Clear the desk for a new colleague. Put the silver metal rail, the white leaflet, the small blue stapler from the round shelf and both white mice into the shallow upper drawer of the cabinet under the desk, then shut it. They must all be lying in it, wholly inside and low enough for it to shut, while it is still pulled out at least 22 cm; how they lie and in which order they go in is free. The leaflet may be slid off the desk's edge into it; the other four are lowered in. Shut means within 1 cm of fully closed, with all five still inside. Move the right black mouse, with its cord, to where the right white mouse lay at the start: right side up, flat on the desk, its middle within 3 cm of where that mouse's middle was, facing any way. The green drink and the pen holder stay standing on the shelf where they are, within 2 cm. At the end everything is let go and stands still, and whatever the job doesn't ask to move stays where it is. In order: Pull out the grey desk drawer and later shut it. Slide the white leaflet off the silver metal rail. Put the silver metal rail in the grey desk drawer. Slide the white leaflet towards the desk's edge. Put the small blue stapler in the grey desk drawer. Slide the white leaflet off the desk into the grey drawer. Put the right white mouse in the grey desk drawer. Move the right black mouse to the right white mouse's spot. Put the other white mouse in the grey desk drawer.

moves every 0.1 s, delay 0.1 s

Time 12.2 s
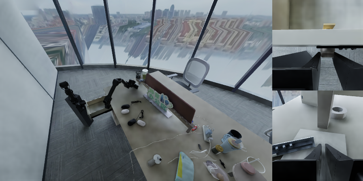C542 R500751560559547565574500433006 L303792467534592521550502414018

R491502494496500503500
R488502494496500504500
R488503493496499504500
R488502494496499504500
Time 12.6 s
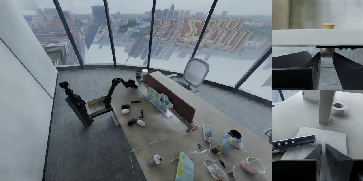C542 R497751558557553563574499433006 L303792467534592521550502414018

R488502494496499504500
R487502494496500503500
R488503493496500503500
R487502494496499504500
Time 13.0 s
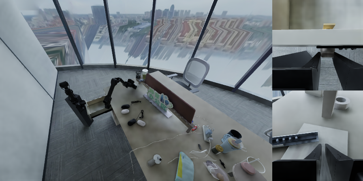C542 R492751555555558560575499434006 L303792467534592521550502414018

R487502493496499504500
R487502494496499504500
R487503494495500504500
R488501494496500503500
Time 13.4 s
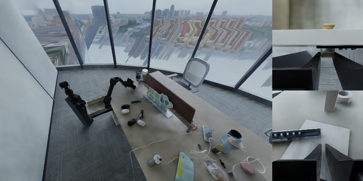C542 R488751553551564558575499434006 L303792467534592521550502414018

R488502493496499503500
R487502493496499503500
R487502493496499504500
R488502493498499502500
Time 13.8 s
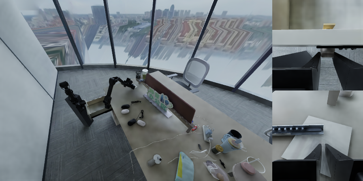C542 R483751551548569555576499435006 L303792467534592521550502414018

R488501494
R488502494
R488502494
R488502494
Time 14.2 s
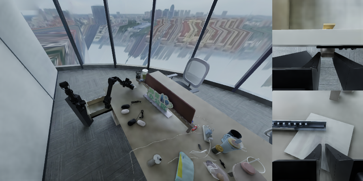C542 R479751548548569555576499435006 L303792467534592521550502414018

R488502493
R488502493499499501500
R487501494
R488501494
